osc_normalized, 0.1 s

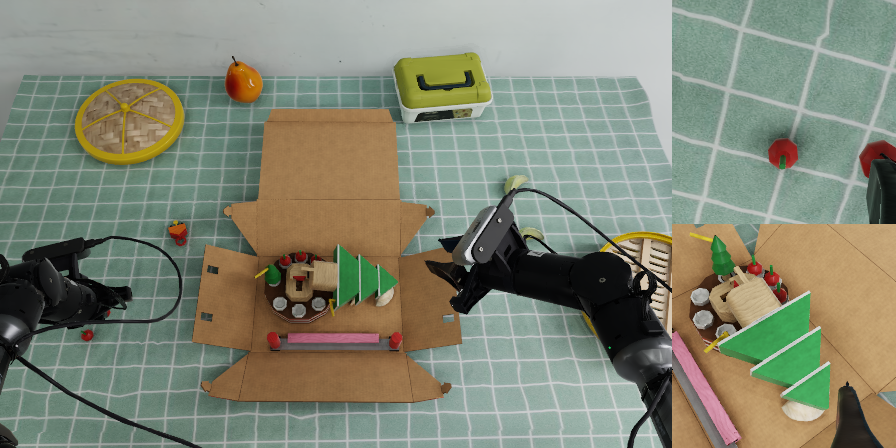R 301 -154 196, 46 64 -62, 81 -59 -1, 35. L 264 366 75, 20 4 -98, 25 -97 1, 3. Camera 0 -3 851, 47 0 -88, 0 -100 0

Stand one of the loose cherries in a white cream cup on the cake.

[0.000, 0.000, 0.000, 0.000, 0.000, 0.000, 0.30, -0.001, 0.000, 0.002, -0.004, -0.004, 0.005, 1.00]
